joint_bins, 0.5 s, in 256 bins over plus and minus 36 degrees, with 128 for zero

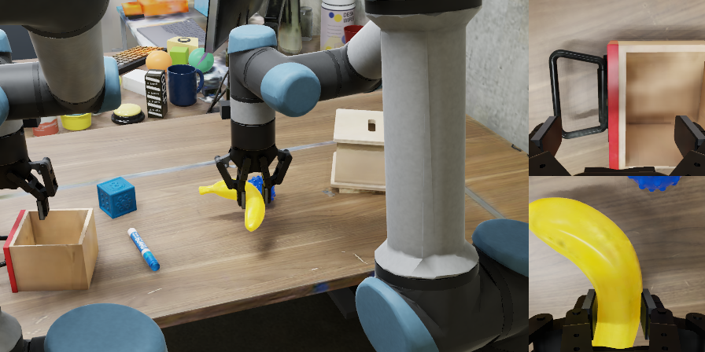R joints -174 -79 120 -131 -90 15, 456 -65 88, -1 0 -100, -15 -99 0, 31. L joints -186 -81 118 -127 -90 11, 489 335 115, 0 0 -100, -29 -96 0, 85. Camera -551 289 714, 82 -30 -48, -35 -94 0

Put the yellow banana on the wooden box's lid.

127 120 122 142 128 127 60 128 123 124 137 128 128 255
